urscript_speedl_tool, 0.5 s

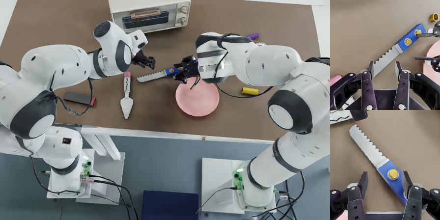R 63 1071 639, -70 66 27, 35 -1 94, 56. L -55 1036 642, 42 90 13, 87 -36 -34, 43. Camera 1111, 2 92 38, 100 -2 0

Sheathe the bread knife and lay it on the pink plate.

speedl(in_tool([-0.002, 0.024, 0.005, 0.17, -0.50, -0.42]), a=5) # right
rq_move(91) # right
speedl(in_tool([-0.010, -0.017, -0.010, -0.03, -0.01, -1.23]), a=5) # left
rq_move(67) # left
